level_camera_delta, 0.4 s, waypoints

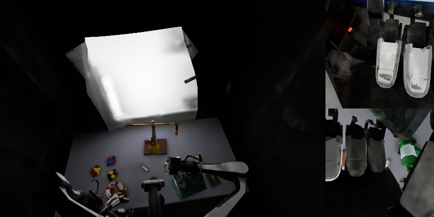R 88 1034 339, -5 78 -62, 8 -61 -79, 63, tips 42 112 68, 44 24 76, 27 72 3, 40 72 -13, 54 69 -27. L -215 1084 219, 53 63 58, 52 30 -80, 38, tips 30 -95 68, 27 -31 71, 28 -67 7, 43 -64 -4, 59 -60 -15. Camera 1175, -2 76 65, 100 3 0

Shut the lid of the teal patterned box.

R496497509500500499504i500501500 L512504504491483494498t500500500i500499500
